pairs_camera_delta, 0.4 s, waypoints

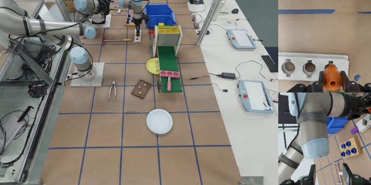R -209 -675 1119, 51 -42 75, -24 76 60, 48. L -10 -568 1391, 1 50 86, 1 86 -50, 32. Camera 998, -1 -50 -87

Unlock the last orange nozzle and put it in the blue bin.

R: position x=-1 y=+0 z=+0 rotation rx=-0.1 ry=-0.1 rz=+0.0 grip=-1 | L: position x=+146 y=-119 z=-18 rotation rx=-1.3 ry=-4.1 rz=-15.0 grip=-32
